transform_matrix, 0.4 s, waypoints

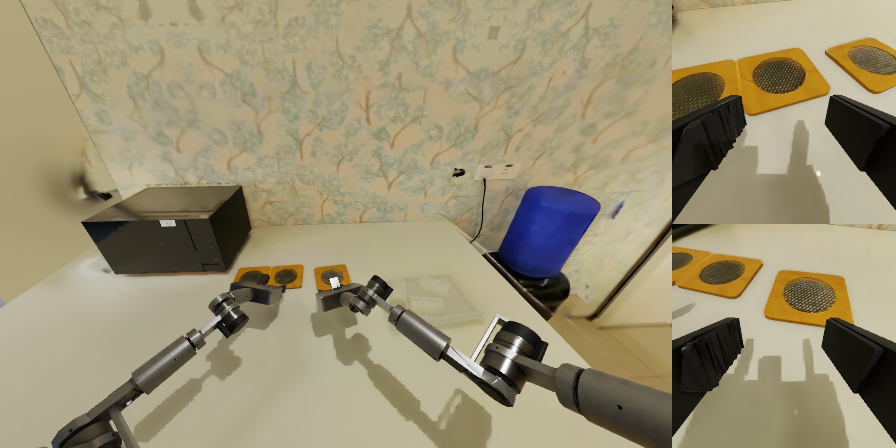R 684 30 62, 74 29 -60, 36 -93 0, 72. L 705 249 62, 78 -18 -60, -23 -97 0, 72. Base. Head 0 30. Camera 78 -1 701, 86 1 -50, 1 -100 -1
right matrix: 0.563 0.359 0.744 0.684 0.214 -0.933 0.288 0.030 0.798 -0.003 -0.602 0.062; gripper: 0.072
left matrix: 0.588 -0.232 0.775 0.705 -0.141 -0.973 -0.184 0.249 0.797 -0.001 -0.604 0.062; gripper: 0.072
base: 0.000 0.000 0.000
head: 0.000 0.523

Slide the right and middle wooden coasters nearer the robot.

right matrix: 0.564 0.359 0.744 0.684 0.213 -0.933 0.289 0.030 0.798 -0.004 -0.602 0.062
left matrix: 0.588 -0.232 0.775 0.706 -0.142 -0.973 -0.183 0.248 0.796 -0.002 -0.605 0.062
base: 0.019 -0.003 0.004
